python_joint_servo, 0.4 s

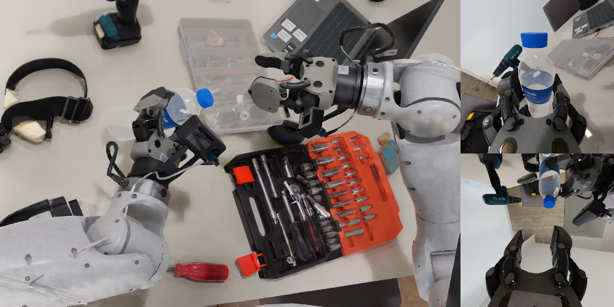R joints -42 -49 67 -108 172 25 -66, 452 -74 301, 29 86 -42, -93 35 8, 57. L joints 29 -51 6 -118 86 56 -38, 452 25 182, 94 -34 -7, -32 -77 -55, 60. Camera 148 204 797, 32 -38 -87, -11 -92 37
right.servo_j([-0.733, -0.854, 1.166, -1.877, 3.007, 0.442, -1.146])
right.gripper.move(0.057)
left.servo_j([0.513, -0.898, 0.099, -2.056, 1.506, 0.985, -0.668])
left.gripper.move(0.060)

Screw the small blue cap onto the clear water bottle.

right.servo_j([-0.750, -0.884, 1.199, -1.879, 2.996, 0.445, -1.182])
right.gripper.move(0.058)
left.servo_j([0.973, -1.030, -0.250, -1.990, 1.548, 0.999, -0.459])
left.gripper.move(0.019)
